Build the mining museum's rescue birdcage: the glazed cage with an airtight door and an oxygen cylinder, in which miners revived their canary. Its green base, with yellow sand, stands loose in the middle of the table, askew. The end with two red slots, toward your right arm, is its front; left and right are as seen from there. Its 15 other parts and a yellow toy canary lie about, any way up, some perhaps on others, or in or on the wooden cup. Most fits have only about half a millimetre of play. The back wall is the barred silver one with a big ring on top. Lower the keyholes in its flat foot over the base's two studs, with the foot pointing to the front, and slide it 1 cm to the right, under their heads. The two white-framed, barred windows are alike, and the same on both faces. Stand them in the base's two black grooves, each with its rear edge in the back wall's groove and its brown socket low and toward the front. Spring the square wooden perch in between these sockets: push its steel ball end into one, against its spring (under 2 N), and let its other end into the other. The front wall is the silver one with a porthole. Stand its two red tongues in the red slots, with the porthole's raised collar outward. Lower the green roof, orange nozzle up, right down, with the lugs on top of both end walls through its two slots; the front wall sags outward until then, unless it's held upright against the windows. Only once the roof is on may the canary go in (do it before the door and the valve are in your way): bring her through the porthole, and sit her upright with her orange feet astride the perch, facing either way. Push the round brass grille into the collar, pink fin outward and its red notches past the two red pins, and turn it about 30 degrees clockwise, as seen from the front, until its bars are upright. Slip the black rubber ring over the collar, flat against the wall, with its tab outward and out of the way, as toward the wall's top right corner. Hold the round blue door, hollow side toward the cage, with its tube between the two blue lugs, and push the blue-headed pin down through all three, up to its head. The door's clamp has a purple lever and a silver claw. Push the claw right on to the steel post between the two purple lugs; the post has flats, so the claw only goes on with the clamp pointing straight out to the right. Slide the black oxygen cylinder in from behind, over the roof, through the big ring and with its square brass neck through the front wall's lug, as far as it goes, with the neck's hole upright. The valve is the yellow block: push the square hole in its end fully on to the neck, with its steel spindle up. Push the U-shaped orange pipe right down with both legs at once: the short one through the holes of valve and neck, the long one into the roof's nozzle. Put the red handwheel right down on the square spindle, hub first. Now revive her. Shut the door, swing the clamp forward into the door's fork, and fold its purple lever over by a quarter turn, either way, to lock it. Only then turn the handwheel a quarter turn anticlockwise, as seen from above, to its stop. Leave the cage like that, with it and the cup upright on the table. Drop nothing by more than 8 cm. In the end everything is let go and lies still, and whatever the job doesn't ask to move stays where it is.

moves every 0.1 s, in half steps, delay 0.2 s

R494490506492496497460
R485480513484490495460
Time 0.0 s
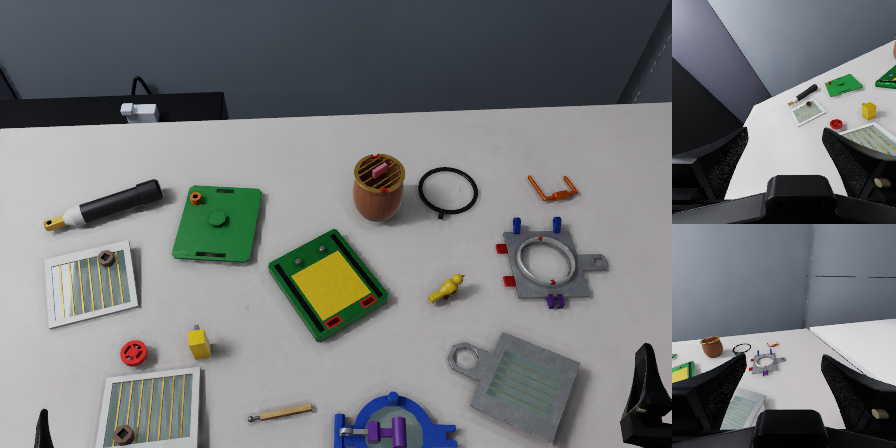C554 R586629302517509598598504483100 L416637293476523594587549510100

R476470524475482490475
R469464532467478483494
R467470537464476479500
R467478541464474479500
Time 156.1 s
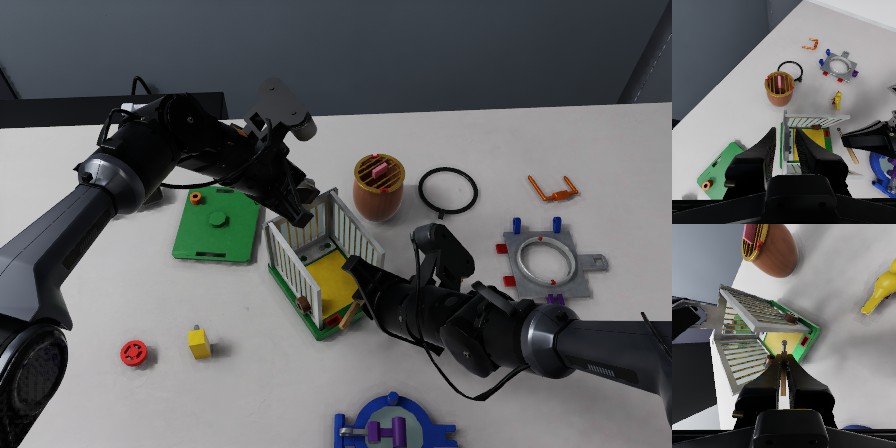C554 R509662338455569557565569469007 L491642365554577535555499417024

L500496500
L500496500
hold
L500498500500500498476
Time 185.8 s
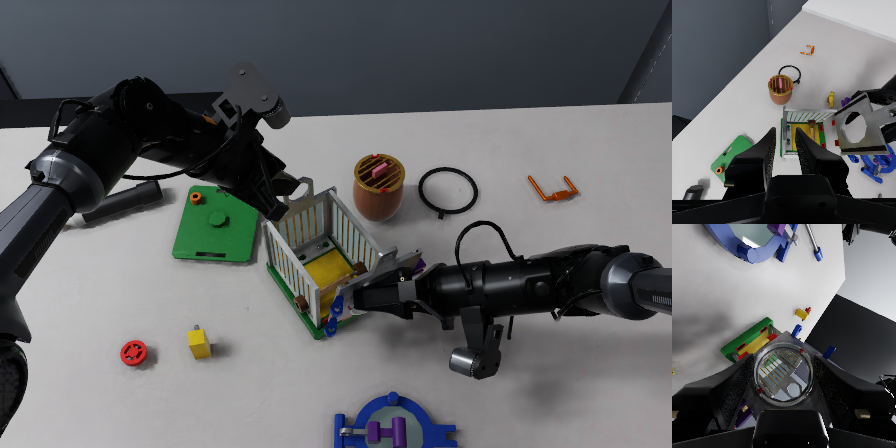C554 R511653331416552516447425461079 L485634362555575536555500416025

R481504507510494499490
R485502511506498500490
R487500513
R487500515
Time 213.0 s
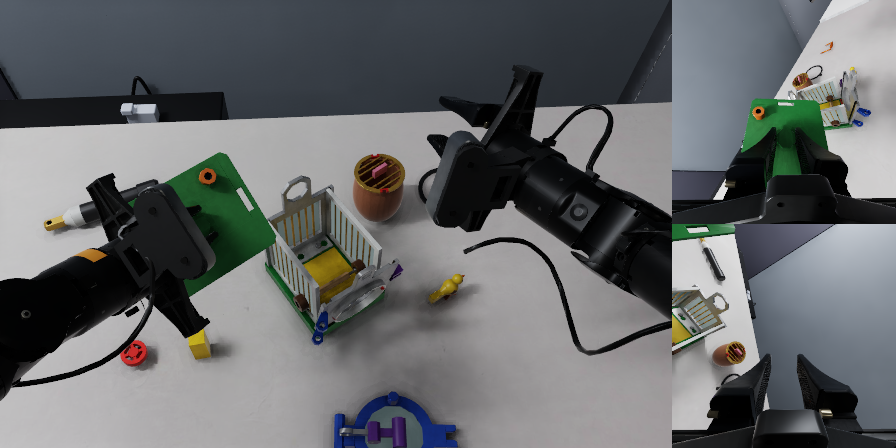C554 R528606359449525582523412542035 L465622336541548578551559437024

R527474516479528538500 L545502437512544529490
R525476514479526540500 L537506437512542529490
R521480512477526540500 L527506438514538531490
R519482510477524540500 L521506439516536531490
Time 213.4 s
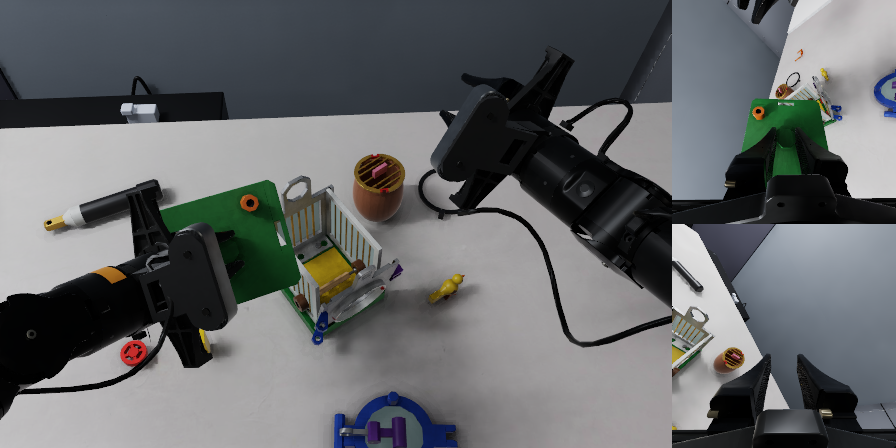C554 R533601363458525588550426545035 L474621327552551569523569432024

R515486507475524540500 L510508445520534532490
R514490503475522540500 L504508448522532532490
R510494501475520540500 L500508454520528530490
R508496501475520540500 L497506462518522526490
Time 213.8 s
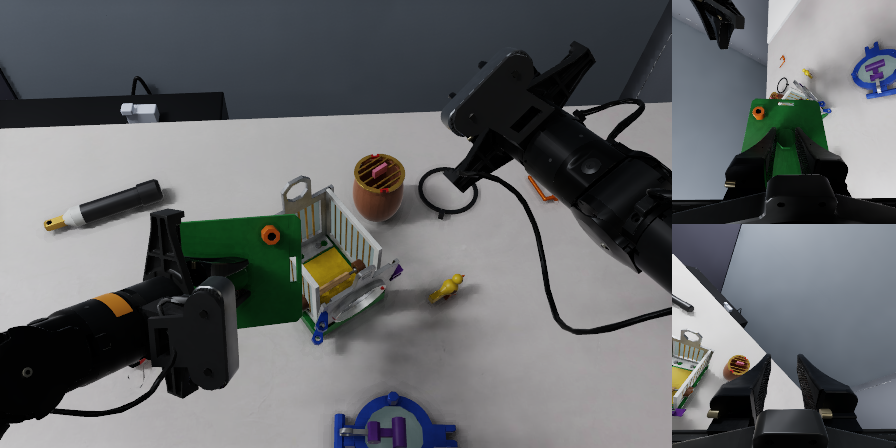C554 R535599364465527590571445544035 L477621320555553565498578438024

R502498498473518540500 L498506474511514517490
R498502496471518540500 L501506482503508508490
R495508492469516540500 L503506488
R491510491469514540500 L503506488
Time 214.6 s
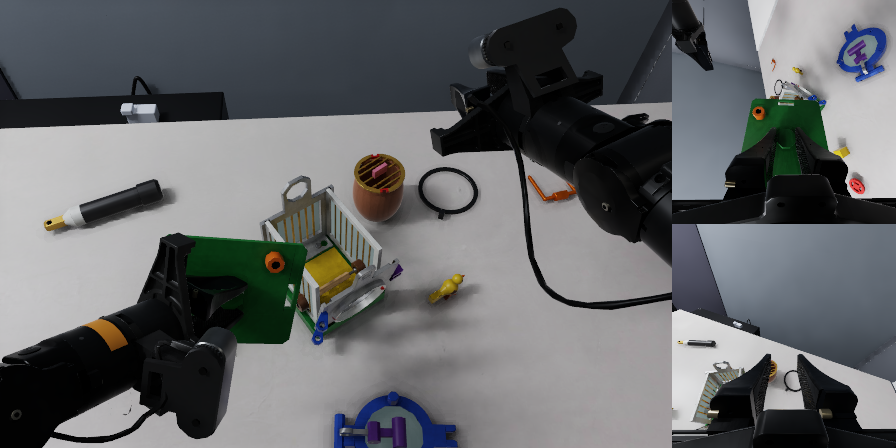C554 R535598362468540586593495537035 L476621315555553564481583448024

R468526479463506535500
R464528479461506535500
R460530475459504533500
R458532473459502533500
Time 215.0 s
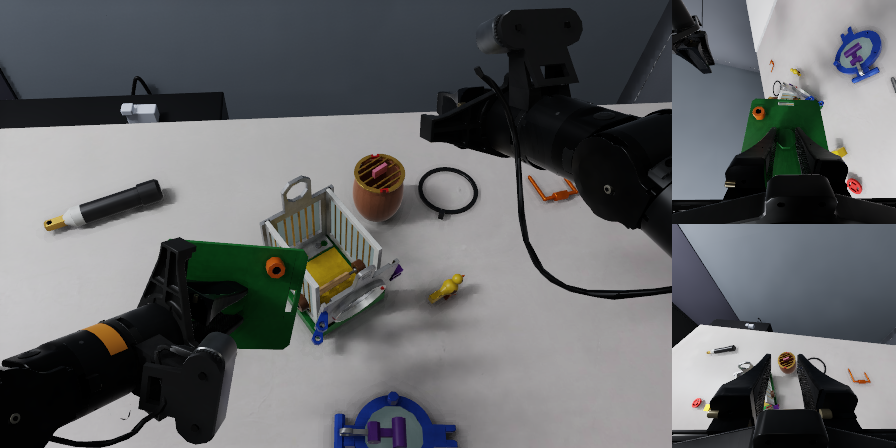C554 R531600358464547580593520530035 L476622314556554563480582447024

R454530468457500533500
R451530466457500533500
R447528460457498531500
R445528458457496531500
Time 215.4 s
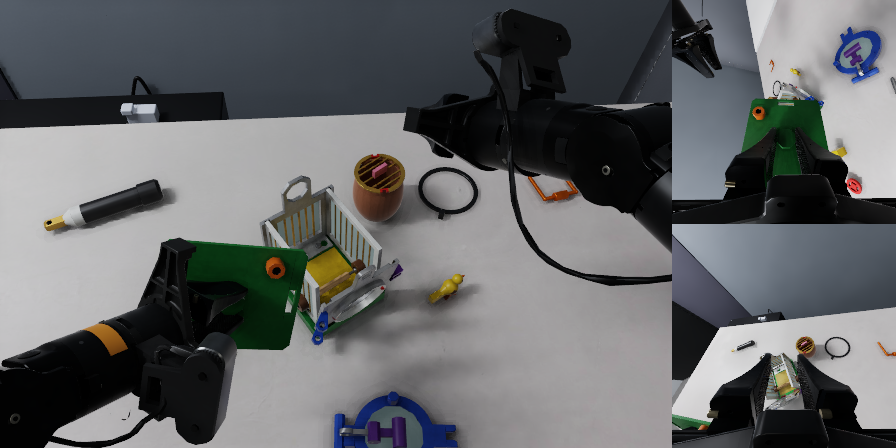C554 R524603353456556570588543521035 L476622314556554563480582447024

R444526453456494529500
R442524451456492527500
R440522445456490527500
R440522443456490527500
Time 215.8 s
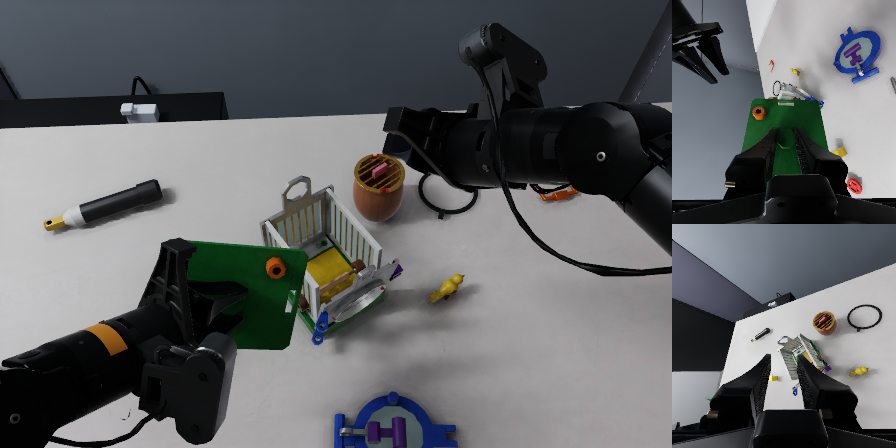C554 R516606346445561557578562509035 L476622314556554563480582447024

R441520439454488526500
R441518437454486524500
R443514435454484524500
R447512436456484523500
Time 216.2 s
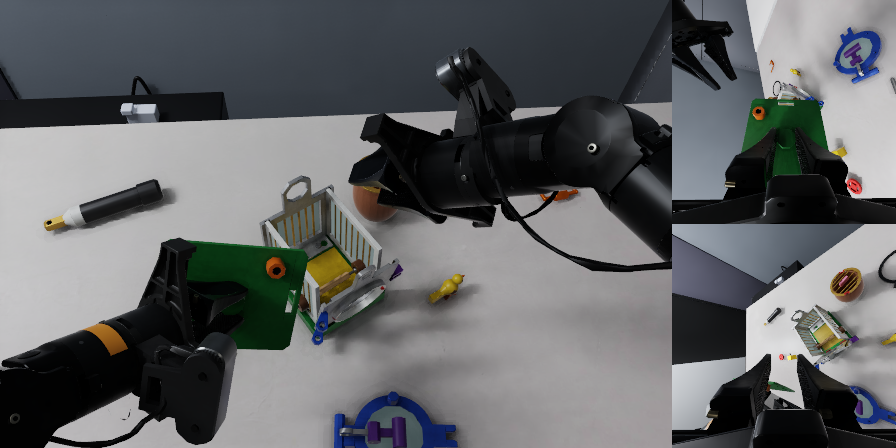C554 R507608337433563540568573496035 L476622314556554563480582447024

R462510453469488516500
R467510457473488514500
R471512462473488512500
R473514462473488510500
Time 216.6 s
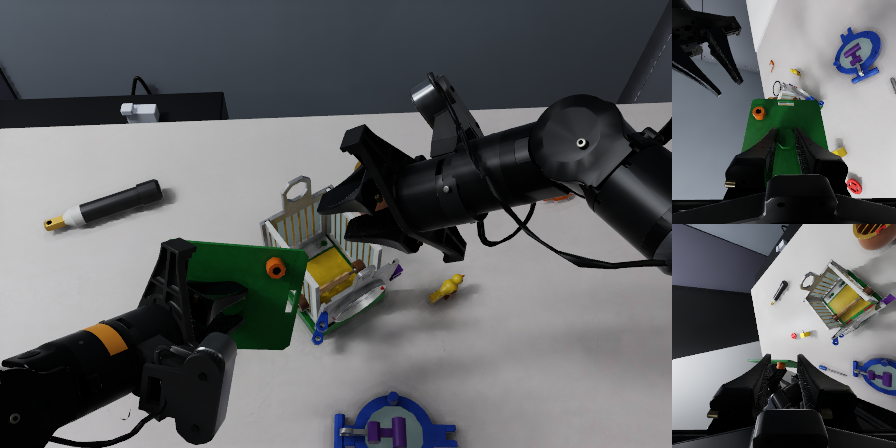C554 R500608328424561523559579485035 L476622314556554563480582447024

R475516464475488508500
R482514472482492505500
R486514477484492505500
R488514479486492505500
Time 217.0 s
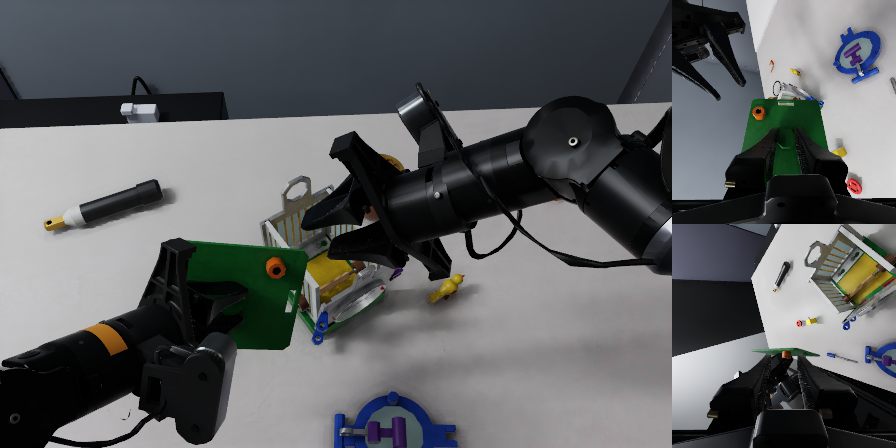C554 R496608323420558513555581479035 L476622314556554563480582447024

R488514477486492505500
R488514477486492505500
R486514477486492503500
R488514479488492503500
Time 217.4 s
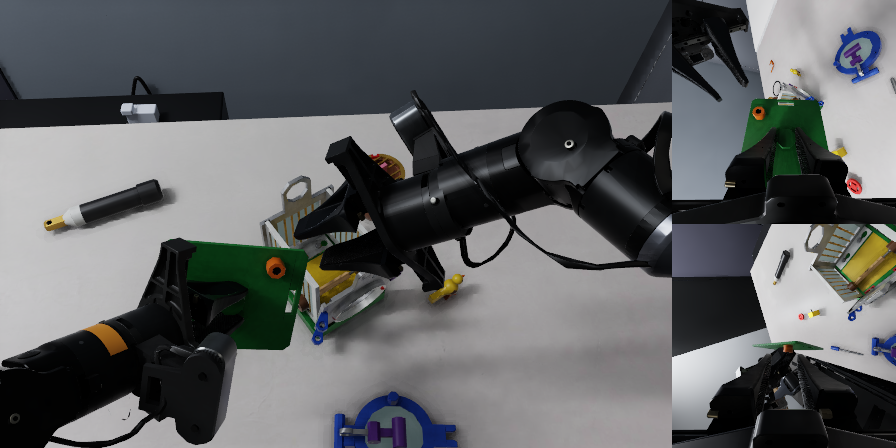C554 R495608321418557510553581475035 L476622314556554563480582447024

R491514485490494501500
R495512490492494501500
R495512492494494500500
R497512492494494500500
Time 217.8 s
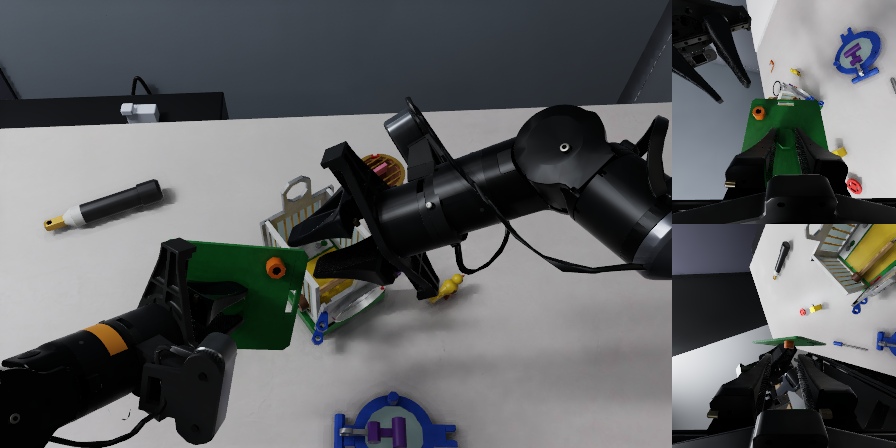C554 R494608319417555506552581473035 L476622314556554563480582447024

R496512494494496500500
R496510496
R498506498
hold
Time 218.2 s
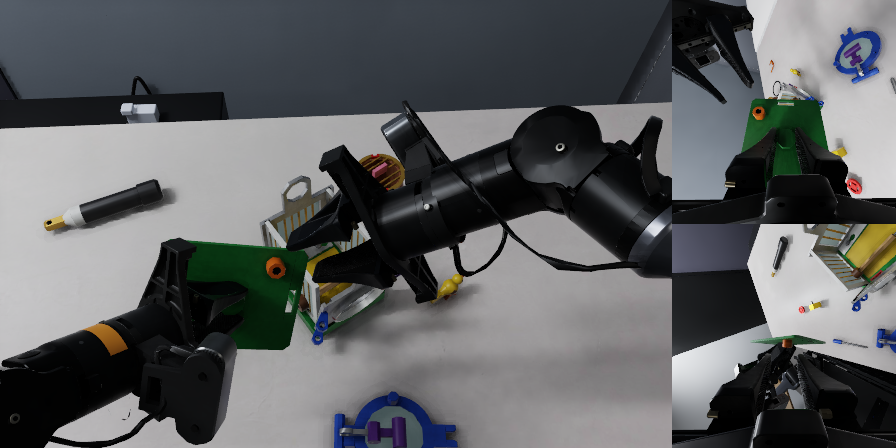C554 R493609318417556504552580472035 L476622314556554563480582447024

hold
hold
hold
hold
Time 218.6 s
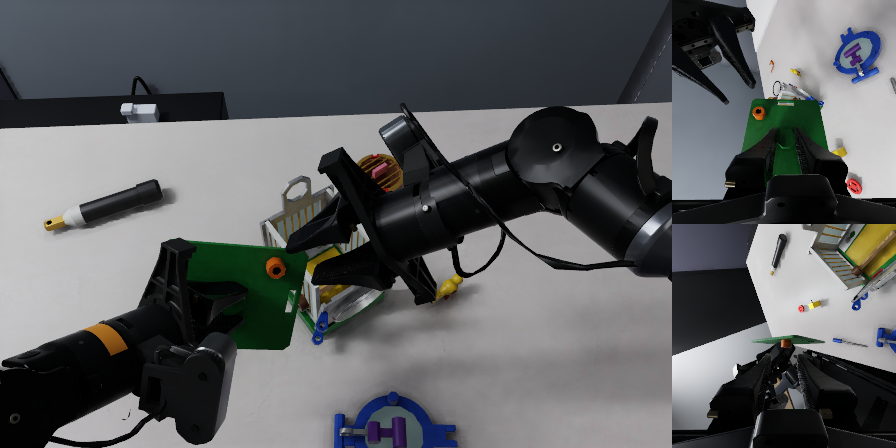C554 R493610318417556503553580472035 L476622314556554563480582447024

R492508499
R484516497502502500500
R478522498
R476520504
R477516508502506502500
R481512511502506502500
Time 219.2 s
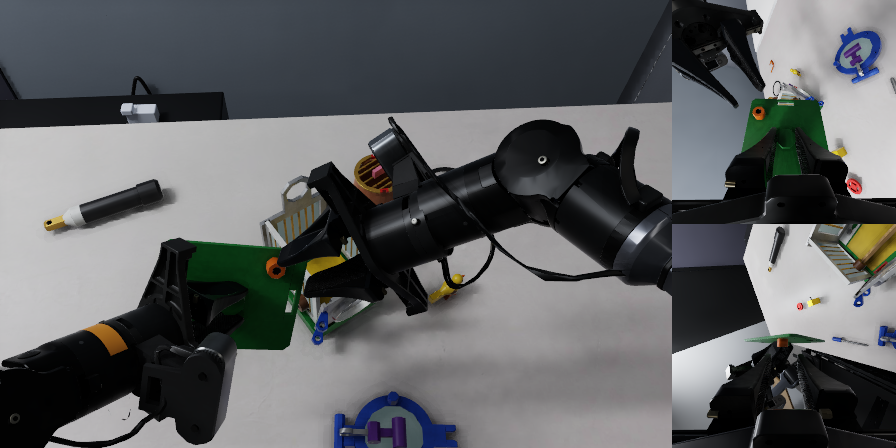C554 R491612316417556501553580472035 L476622314556554563480582447024

R483510511
R485508511
R487506509
R487504509
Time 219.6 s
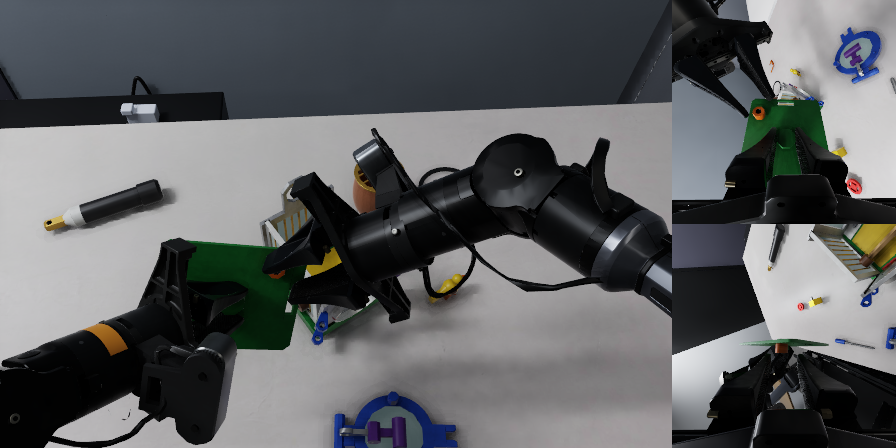C554 R487615316417556502553580471035 L476622314556554563480582447024

R487504509
R489502509
R493498509
R497496510
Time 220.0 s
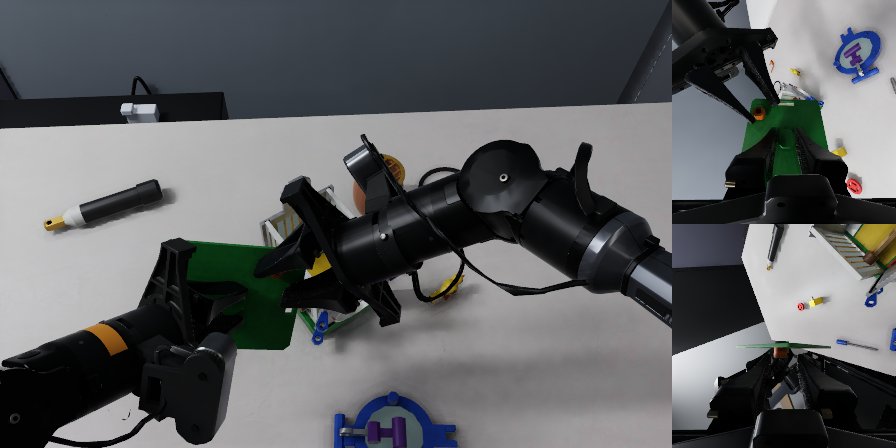C554 R486616316417556502553580471035 L476622314556554563480582447024

R499494510
R499494510
R499494510
R499496508
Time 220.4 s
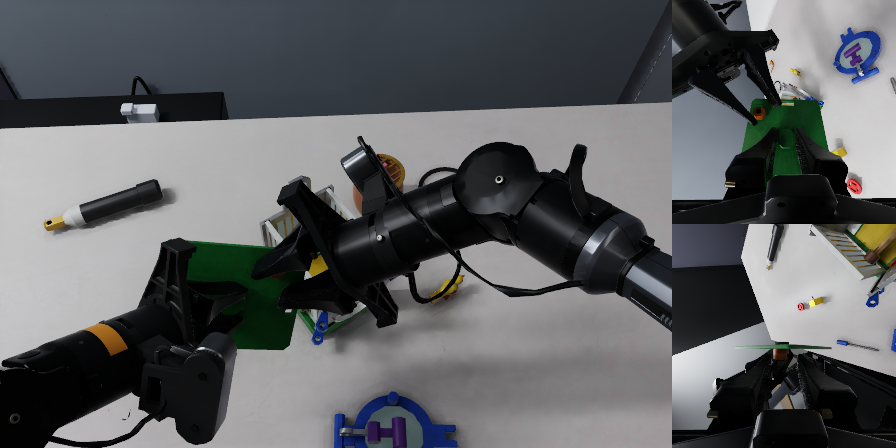C554 R485617316417556502553580471035 L476622314556554563480582447024

R500496506
R500496504
R500496502
hold
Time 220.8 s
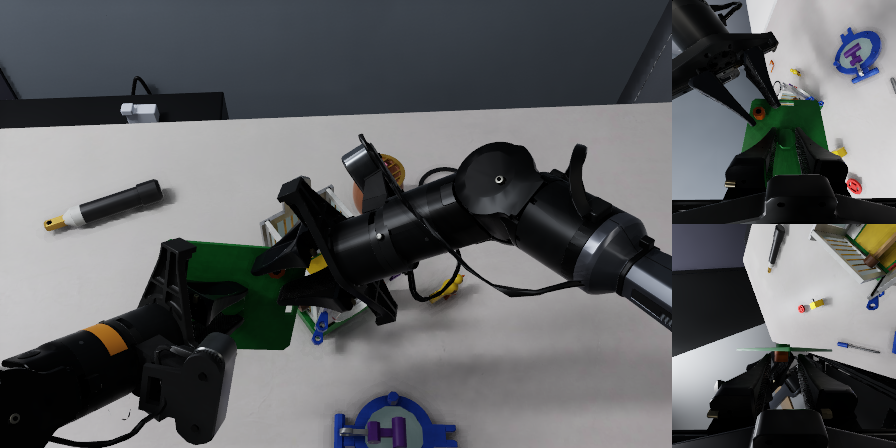C554 R485617317417556504552580471035 L476622314556554563480582447024

hold
R500500500500500500466
R500500500500500500466
R500500500500500500481
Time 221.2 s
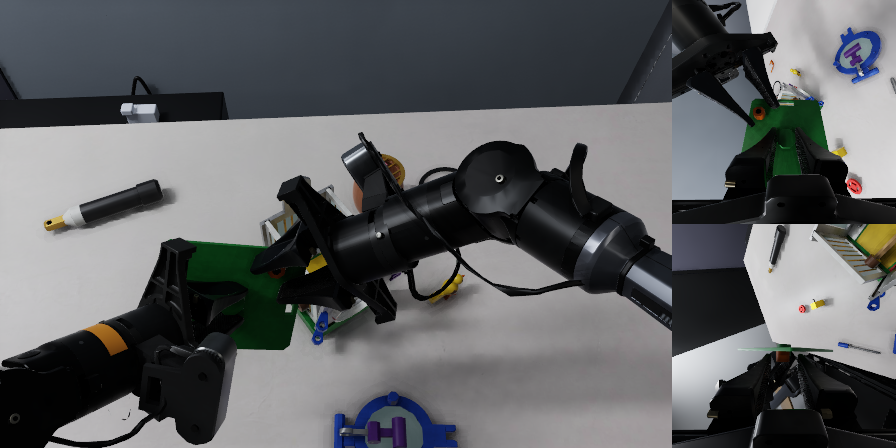C554 R485617317417555504552580471027 L476622314556554563480582447024

R502500502500500498485
R502500502500500498485
R502500500500500500485
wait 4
L500498500500500500518
L500498502500500500518
L500498500500500500514
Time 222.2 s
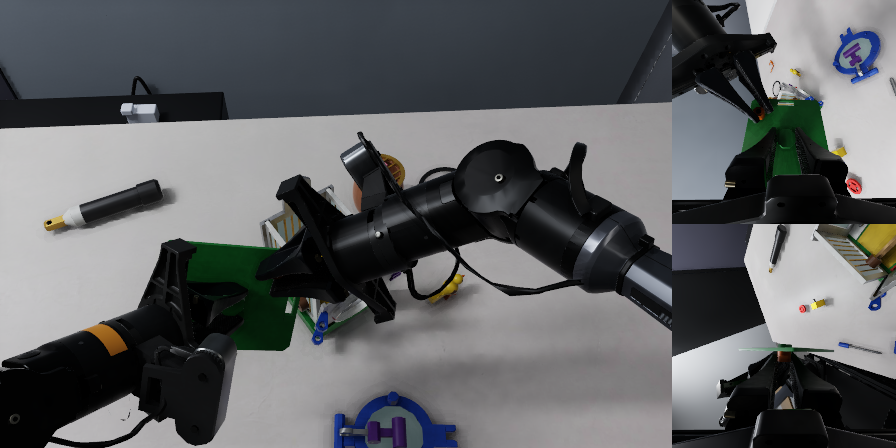C554 R485616317417555504552580471016 L476622314556554563480582447025

hold
hold
hold
hold
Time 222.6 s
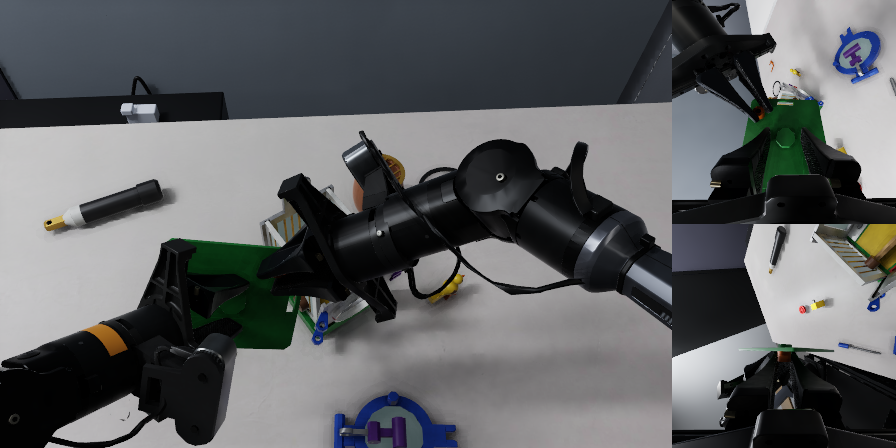C554 R485616317417555504552580471016 L476622314556554563480582447040

L487488487
L474478472
L461466457
L456462448
L460468453
L476484470
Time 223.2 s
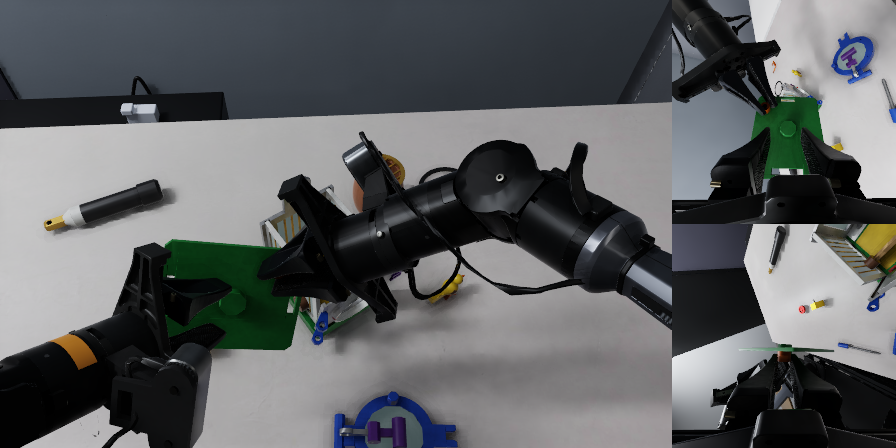C554 R485617317417555504552580471016 L472617309556553564481583447040

L489498485
R506502506494506502490 L496504496
R513506513486510503490 L498504498
R522508522475518506490 L498504500
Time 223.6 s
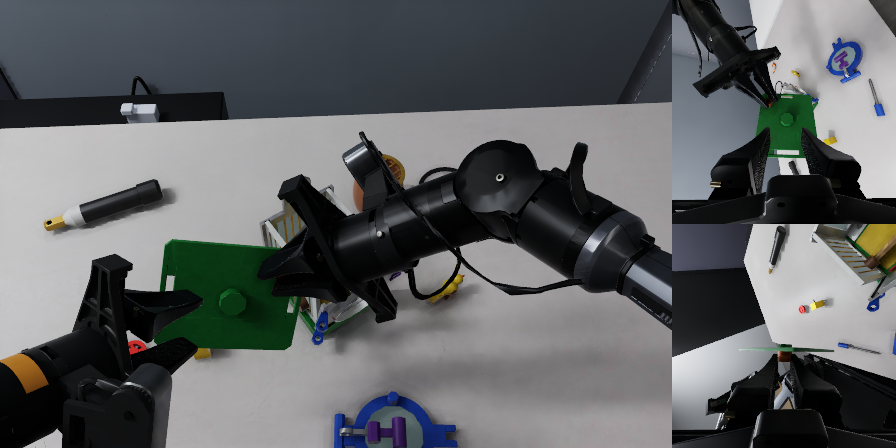C554 R485617317417555504552580471016 L468613305556553563481583447040

R528508528465526507490 L498504500
R528512528459528509490
R530514528457528511490
R530516528457528511490
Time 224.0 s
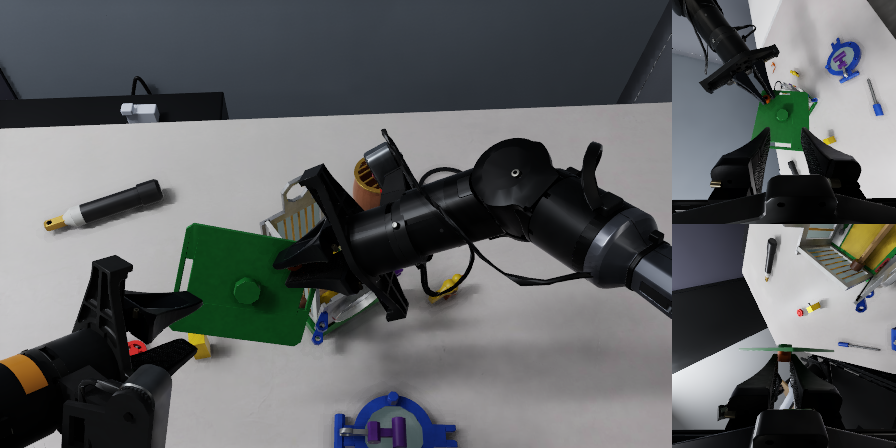C554 R489618321416555507547578458016 L468613304556554563481582447040

R530518530457528511490
R528516530457528511490
R528516530455528510490
R528516528455528510490
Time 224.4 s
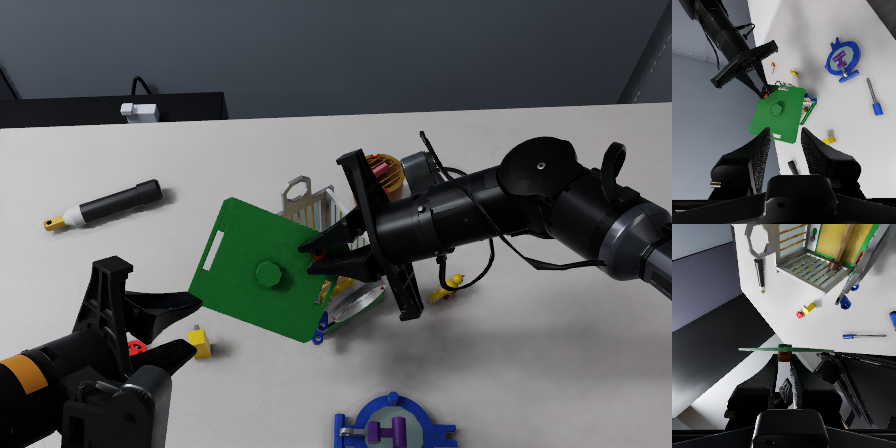C554 R494620326415552509535569437016 L468614304556554563480582447040

R530518528455528510490
R530518528455528510490
R530518528455528512490
R530516528455528512490
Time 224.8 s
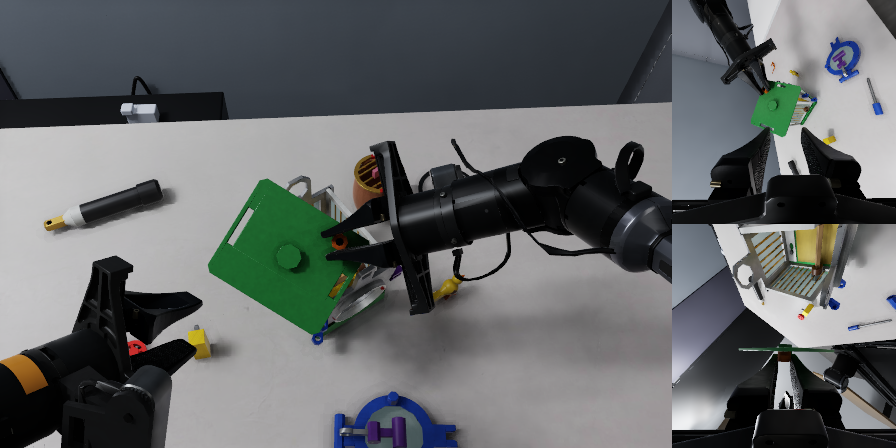C554 R499622331415551512521555419016 L468614304556554563480582447040

R530516528457528513490
R530516528457528513490
R530516528455528512490
R530516528455526512490
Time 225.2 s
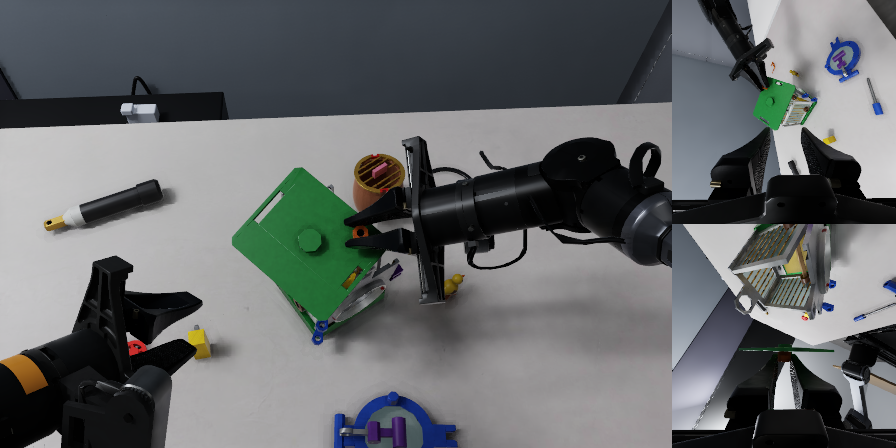C554 R505624336414549515505538408016 L468614304556554563480582447040

R528516528455526512490
R519510520467518509490
R513512517473516508490
R509512517479512508490
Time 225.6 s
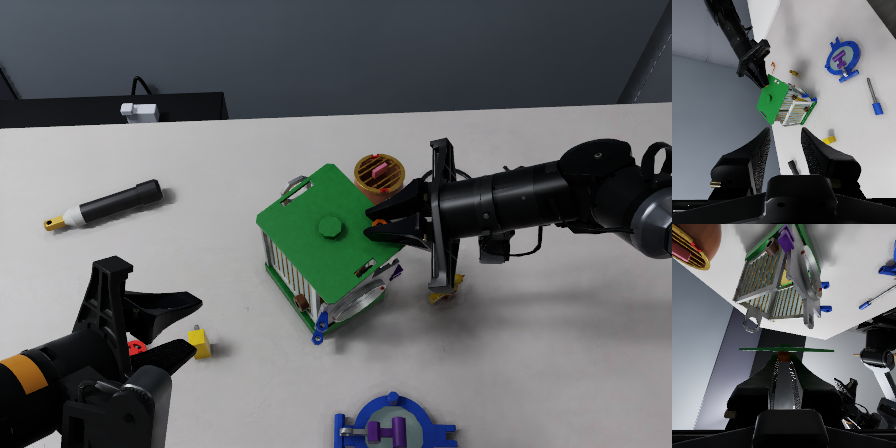C554 R510627340415549517492520402016 L468614304556554563480582447040

R507514517479512508490
R505510514483510507490
R499510510487506507490
R497512510492504505490
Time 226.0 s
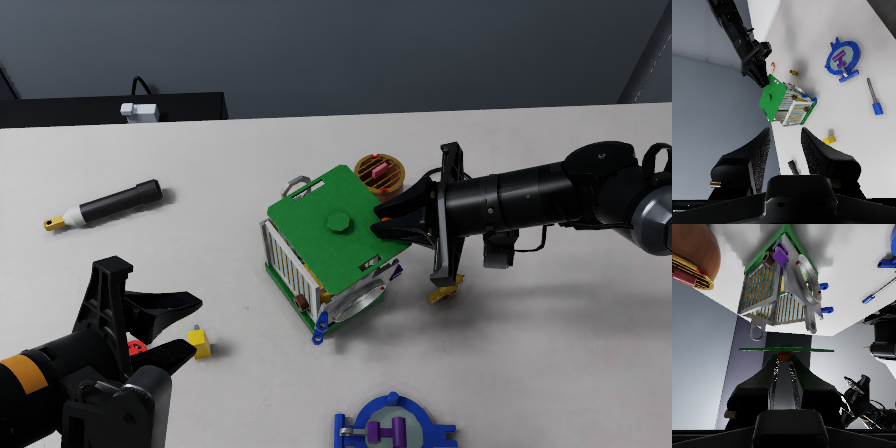C554 R512629343415549519484509402016 L468614304556554563480582447040

R495516510492504505490
R495516510494502504490
R495514508496502504490
R495510508
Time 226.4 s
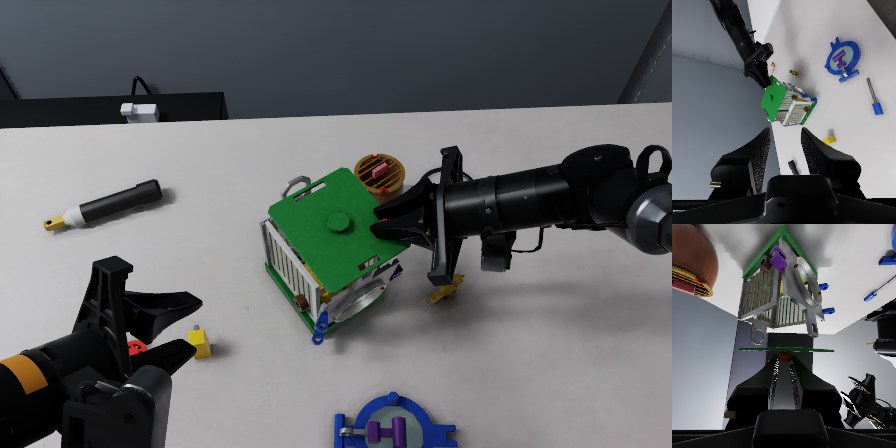C554 R512631344415549518482505402016 L468614304556554563480582447040

R498506506
R498504504
R498504504
R498504504
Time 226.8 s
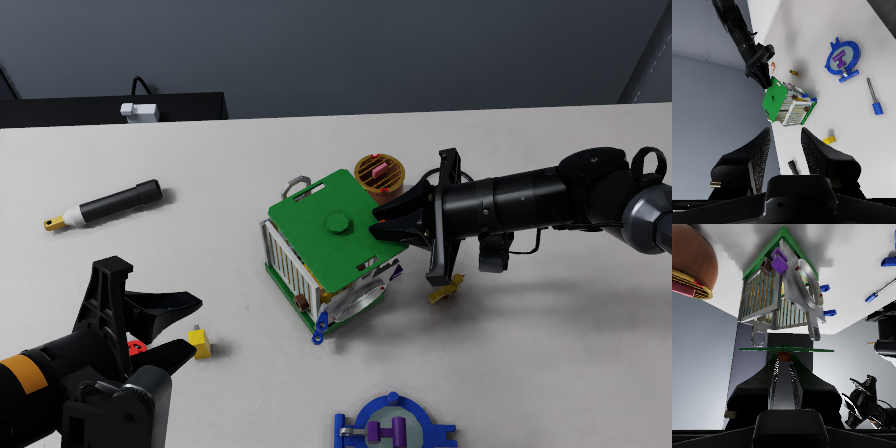C554 R512632344414548518482505402016 L468614304556554563480582447040

R498504504
R498504502
hold
hold
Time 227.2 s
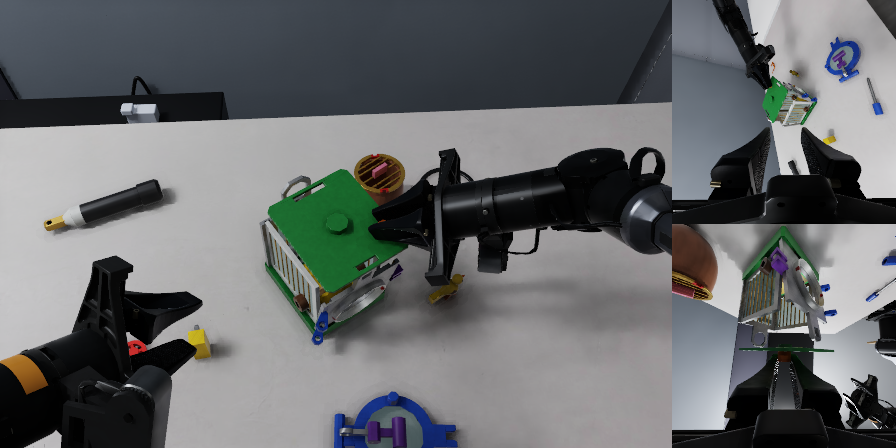C554 R512632344414548518481505402016 L468614304556554563480582447040

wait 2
R500506500
R500512502496500500490
R500512502
R500508500
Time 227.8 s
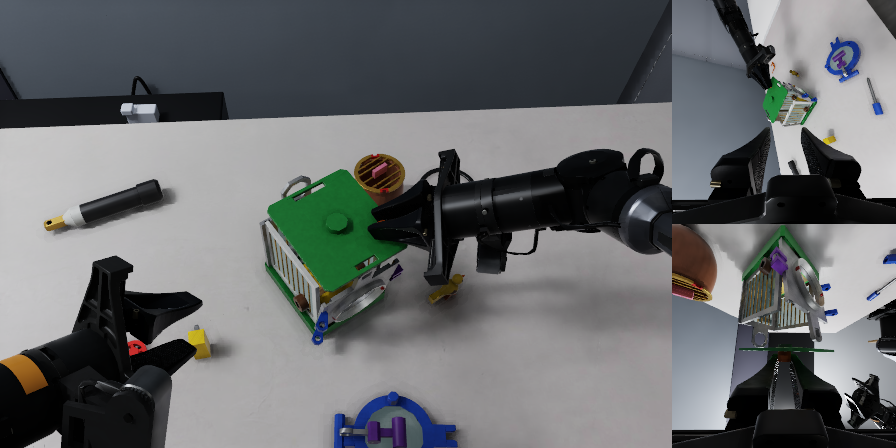C554 R511633345414548518481503402016 L468614304556554563480582447040

R500502500
hold
hold
hold
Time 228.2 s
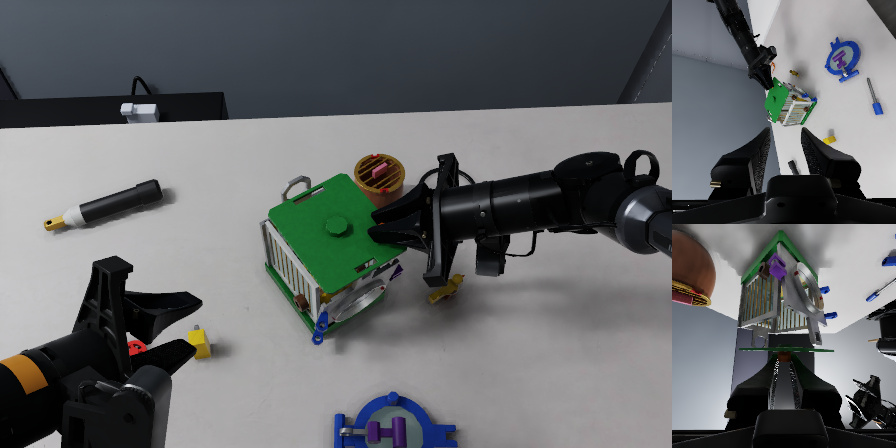C554 R511634345414548518481502402016 L468614304556554563480582447040

hold
R500502500
R500504500
R500508500
R500510500
R500508498
R502506498
R502504498
R502504498
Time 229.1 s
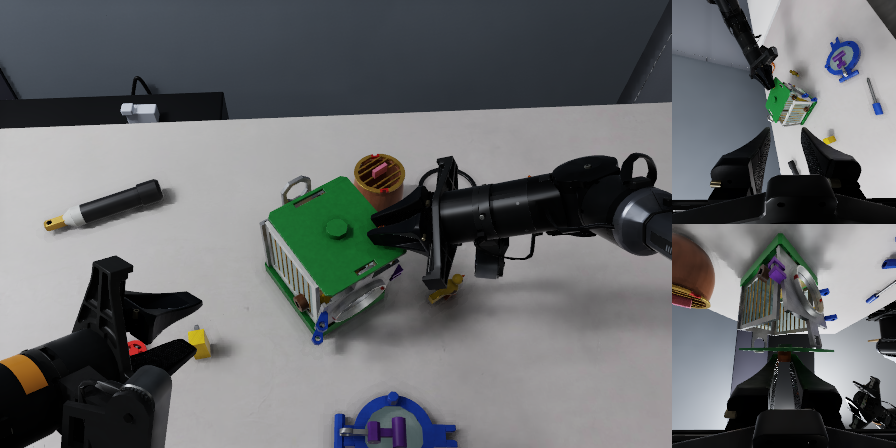C554 R511636345414548518481502402016 L468614304556554563480582447040

R504502498
R504502496
R504504496
R504504498
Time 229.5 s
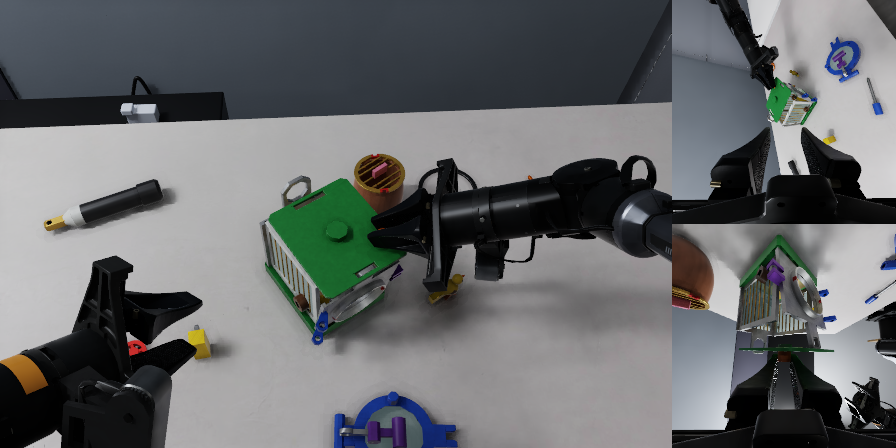C554 R511636344414548518481502402016 L468614304556554563480582447040

R504506498
R504508500
R502510500
R500514502
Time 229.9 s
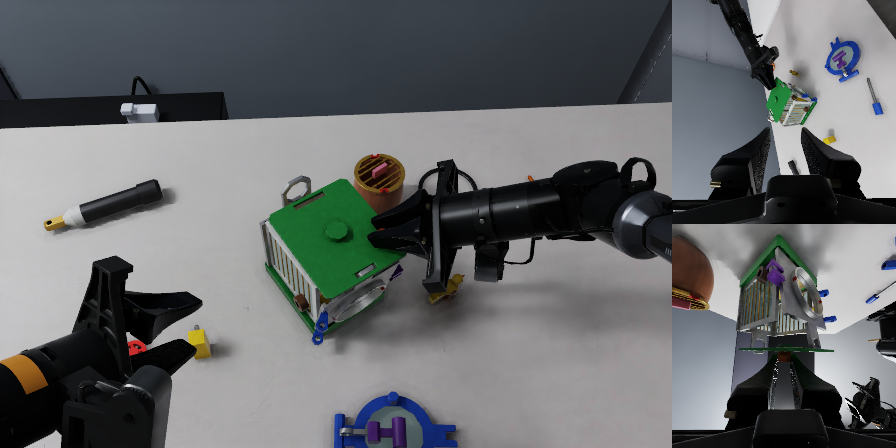C554 R511636344414548518481502402016 L468614304556554563480582447040

R500514502
R500516504
R500516502
R500516500
